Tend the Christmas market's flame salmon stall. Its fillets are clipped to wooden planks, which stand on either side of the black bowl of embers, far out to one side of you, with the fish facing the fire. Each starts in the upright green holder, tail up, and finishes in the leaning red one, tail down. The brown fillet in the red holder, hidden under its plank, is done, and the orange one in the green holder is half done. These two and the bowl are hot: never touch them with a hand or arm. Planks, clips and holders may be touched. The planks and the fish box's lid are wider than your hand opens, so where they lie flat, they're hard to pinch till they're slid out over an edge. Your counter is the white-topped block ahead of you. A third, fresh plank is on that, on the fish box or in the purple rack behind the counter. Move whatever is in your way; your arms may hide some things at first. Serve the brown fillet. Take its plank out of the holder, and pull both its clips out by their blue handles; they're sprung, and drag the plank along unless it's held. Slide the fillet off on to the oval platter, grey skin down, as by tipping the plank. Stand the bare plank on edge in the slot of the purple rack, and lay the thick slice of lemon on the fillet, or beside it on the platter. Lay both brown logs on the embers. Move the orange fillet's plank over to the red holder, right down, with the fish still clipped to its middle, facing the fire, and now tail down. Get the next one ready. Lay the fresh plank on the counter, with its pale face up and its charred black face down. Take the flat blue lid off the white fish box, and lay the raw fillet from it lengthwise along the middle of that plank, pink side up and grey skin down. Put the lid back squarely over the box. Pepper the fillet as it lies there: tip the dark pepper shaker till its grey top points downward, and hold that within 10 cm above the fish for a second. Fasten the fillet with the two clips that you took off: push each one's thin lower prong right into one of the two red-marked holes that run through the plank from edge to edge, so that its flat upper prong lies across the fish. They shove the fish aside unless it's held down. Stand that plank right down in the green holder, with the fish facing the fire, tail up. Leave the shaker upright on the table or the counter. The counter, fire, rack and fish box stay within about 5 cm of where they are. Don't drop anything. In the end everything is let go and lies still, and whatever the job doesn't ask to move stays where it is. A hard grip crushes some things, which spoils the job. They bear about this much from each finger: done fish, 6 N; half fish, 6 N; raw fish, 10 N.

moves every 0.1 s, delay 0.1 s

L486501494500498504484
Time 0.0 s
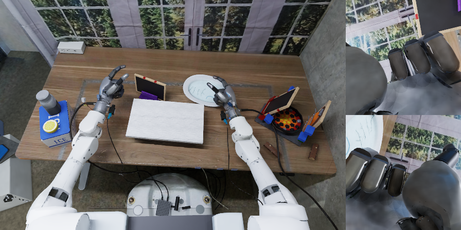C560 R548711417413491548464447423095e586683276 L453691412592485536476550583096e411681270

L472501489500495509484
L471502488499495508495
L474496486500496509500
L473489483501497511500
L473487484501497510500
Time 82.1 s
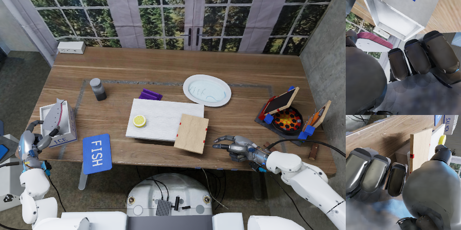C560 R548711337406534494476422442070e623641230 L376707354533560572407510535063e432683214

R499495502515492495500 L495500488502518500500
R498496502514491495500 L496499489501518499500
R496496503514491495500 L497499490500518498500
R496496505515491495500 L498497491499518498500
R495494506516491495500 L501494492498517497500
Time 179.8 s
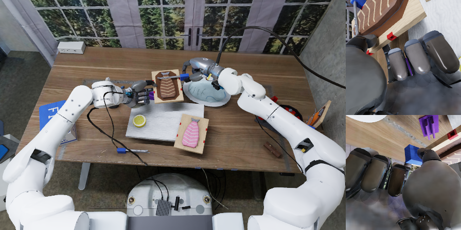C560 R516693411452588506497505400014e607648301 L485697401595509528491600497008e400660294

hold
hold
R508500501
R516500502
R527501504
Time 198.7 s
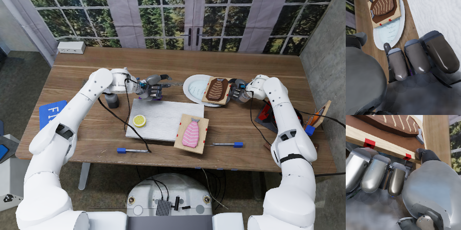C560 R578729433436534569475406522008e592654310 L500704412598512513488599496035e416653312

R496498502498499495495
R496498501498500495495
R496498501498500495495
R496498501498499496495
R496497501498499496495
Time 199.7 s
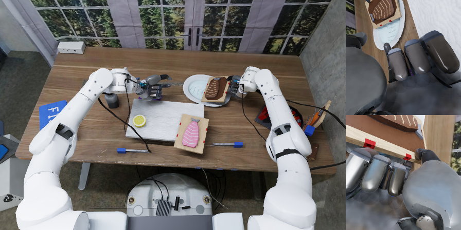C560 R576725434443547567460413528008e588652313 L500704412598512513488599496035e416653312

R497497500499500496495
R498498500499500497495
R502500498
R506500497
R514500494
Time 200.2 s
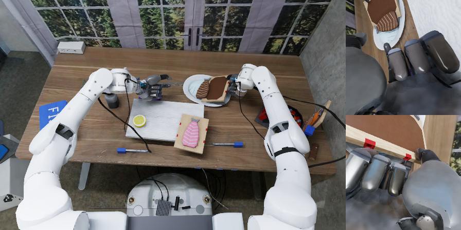C560 R576724434445551566456415529008e588651314 L500704412598512513488599496035e416653312

R518499492
R521499492
R520499492
R521498492
R522497491
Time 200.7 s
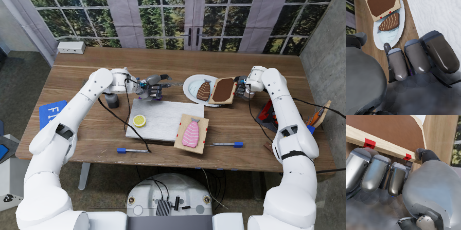C560 R585723431445552566455415529008e593651311 L500704412598512513488599496035e416653312

R525494490
R526493489
R516496494
R513496495501500502495
R513495494501499504495
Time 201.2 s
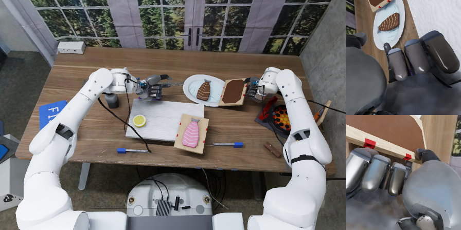C560 R596721427445551566456415529008e600649307 L500704412598512513488599496035e416653312

R519494493501500503495
R512496496
R507497497501500504495
R504496497502500506495
R509496496502501505495
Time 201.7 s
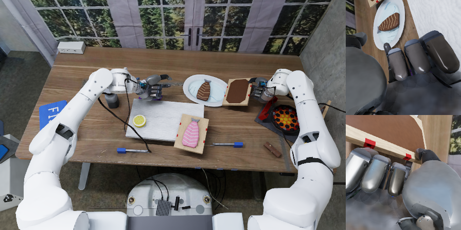C560 R601718425441546566461412527008e603648304 L500704412598512513488599496035e416653312

R508497496502501504495
R506497497502500504495
R506497498501500505495
R507497498501500504495
R506497499
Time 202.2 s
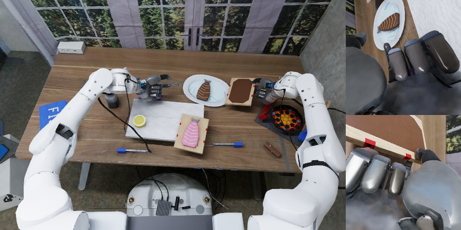C560 R604716423438539568469408524008e606647302 L500704412598512513488599496035e416653312

R503498500
hold
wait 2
R486494498504499504495 L501497500504503501500
R473488496509498506495 L502494501508506502500
R469489493509497506495 L503492502509507501500
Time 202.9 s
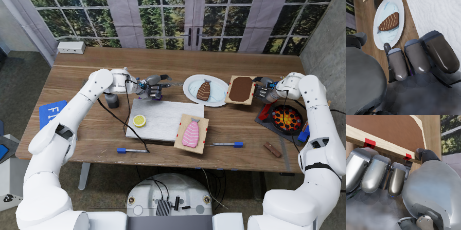C560 R601713424436533569473406519008e608648299 L500704411599513510487599500035e415653311

R470492489509497506495 L503488502509507501500
R469489489510498506495 L502486501509507501500
R469489488509498506495 L502486501509507501500
R468489486509498506495 L502485500509507501500
R469488486511499505495 L502484499510508502500
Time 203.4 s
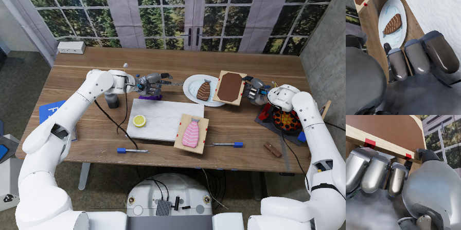C560 R586705420431513571483401501008e612656285 L500700411599515500485598516035e412651311

R469489485510499505495 L503483499510507502500
R468491484510499505495 L505482499509507501500
R468489485511499505495 L508482498509508501500
R468490484510499506495 L508482499509507502500
R468491484510499506495 L512482499510507502500
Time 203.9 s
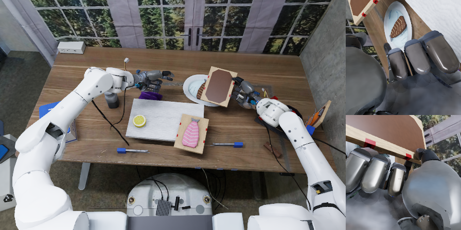C560 R571697414430492571492402481008e613662272 L502694410598519490485593533035e409649311

R468490485510498505495 L514482499510507502500
R470491486509498505495 L515484499508507501500
R481495491506499503495 L510488500506505501500
R484496493504499503495 L510489501505503501500
R484495493505498503495 L512490500505503501500
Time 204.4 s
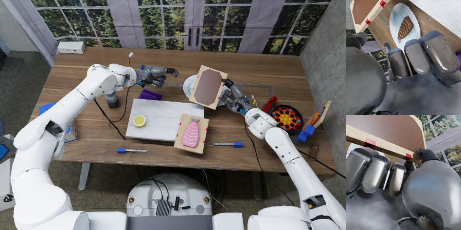C560 R559692408430476567500406466008e610669264 L507689410595524483486587547035e409647312

R482496493505498503495 L513489500505504500500
R486500494503499502495 L511490500504504500500
R488499495502499502495 L508492501503502501500
R490498496502499501495 L507493501503501501500
R491498497502499501495 L507493501503502500500
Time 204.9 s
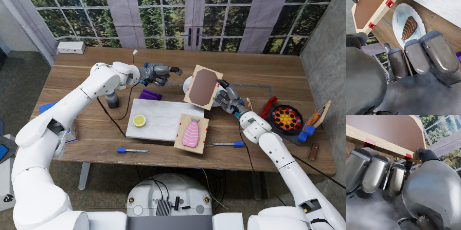C560 R553690406429469564504409460008e608671262 L511686410594527480487584552035e410646313

R491499497502499502495 L507493500502502500500
R492499496502499502495 L507493501502502500500
R492500496502499501495 L506494501
R495500498 L504495501
R497501499 L502496501
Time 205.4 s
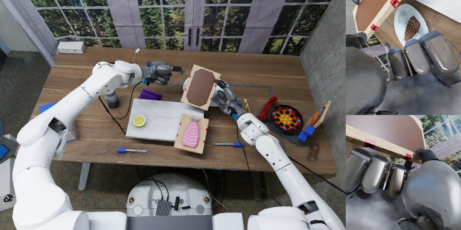C560 R550689405429466561506410456008e607672261 L513685410593528478488583555035e411645314

L502496501
L502496501
L501497501
L500498501
hold
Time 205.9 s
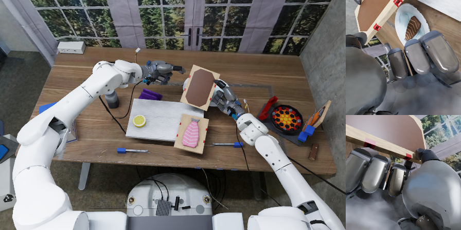C560 R549689404429465561506410456008e607673261 L514684410593528478488583555035e412645314

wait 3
L509502498
L516505496
L518506494
L510506496
L508506497
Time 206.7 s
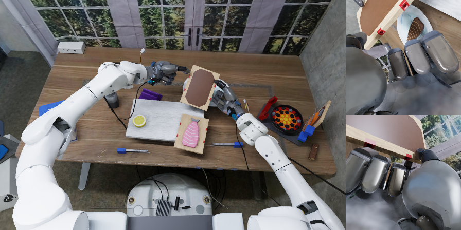C560 R549689404429465561506410456008e607673261 L519684410593528478488582556035e414646315

L508506497
L509506496
L508506496499501499500
L508506497
L507506497
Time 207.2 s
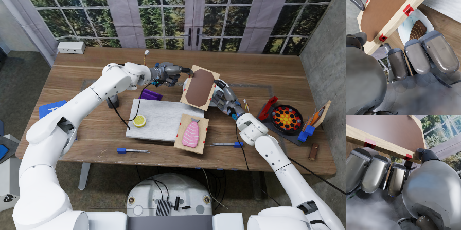C560 R549689404429465561506410456008e607673261 L522685409594527478489582555035e416647316

L507506497
L504505498
L501504498
L499503499
L499503499
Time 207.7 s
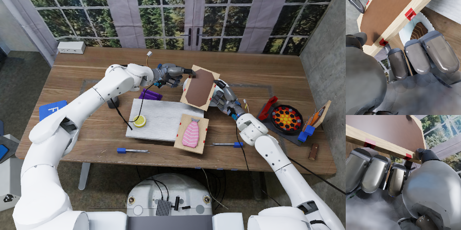C560 R549689404429465561506410456008e607673261 L525686408594527477489583555036e417648316

L499503499
L499503499
L500502499
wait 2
L500500500500500500463
L499500500500500500463
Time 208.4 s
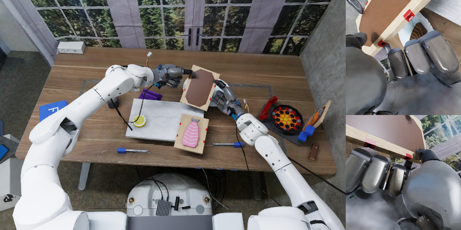C560 R549689404429465561506410456008e607673261 L525687408594527477489583555022e417648316

L500500500499500500494
L500500500499500500495
L500500500500500500495
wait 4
R500500500500500500533
R500500500500500500533
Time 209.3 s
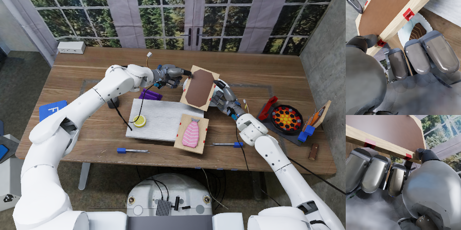C560 R549689404429465561506410456012e607673260 L524687408594527477489583555008e417648316

R507503494500500500520
R513506489
R520512482
R523514477
R515511484 L486497500506504502495
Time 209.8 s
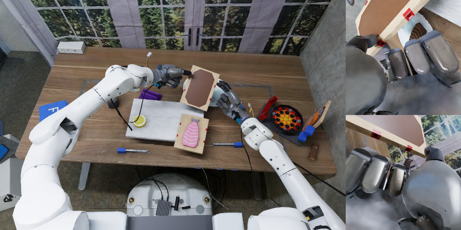C560 R555691400429465561506411456036e609671257 L524687408594527477489583555008e416648315

R505506493 L471495500512508503495
L462493502515509505495
L462492501515509506495
L466490499514510507495
L467489499513511507495
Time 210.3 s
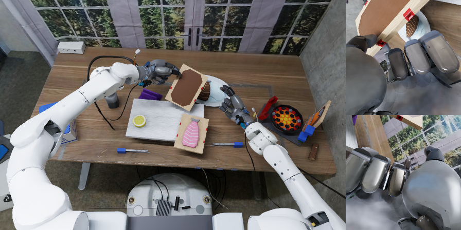C560 R558693397429465561506410456036e610670253 L510685408587540471493568573008e407644312

L469488500513511508495
L470488502513511508495
L472489503513511508495
L474489504512510509495
L476491504512510509495
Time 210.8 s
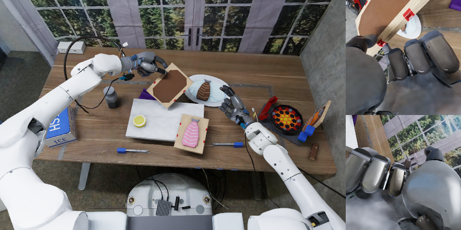C560 R558693397429465561506410456036e610670253 L496680406572560466501548588008e400638309

L479490504512510509495
L481493504512510510495
L483494505512510510495
L486497506512510510495
L489500507513510510495
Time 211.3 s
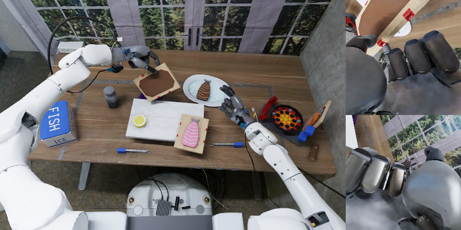C560 R558693397429465561506410456036e610670253 L487678407553579469512529595008e399633311

L492503507513510510495
L494505507512509510495
L496508508512508510495
L498510509513508510495
L500515509513508511495
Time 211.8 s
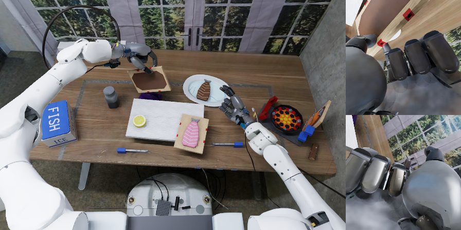C560 R558693397429465561506410456036e610670253 L482681410531593482525511596008e402630313

L502518510513507511495
L505521510513506511495
L506524510513506511495
L507524508510505509495
L507520505507503506495
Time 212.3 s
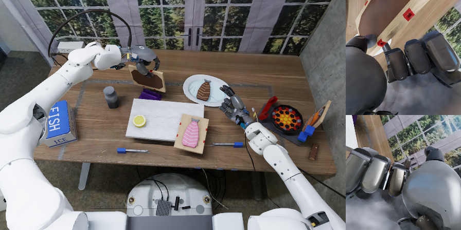C560 R558693397429465561506410456036e610670253 L483693416509600503536494593008e405631316

L504517505506501504495e505511500
L503513502503501503495e503510499
L504511499
L502510500
L500510501
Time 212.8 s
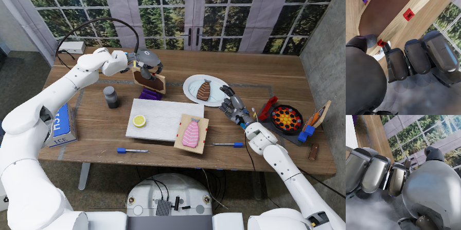C560 R558693397429465561506410456036e610670253 L484699417503600509539490592008e407634316

L501510500
L501510500
L501510500501500500495
L500510500
L501507499
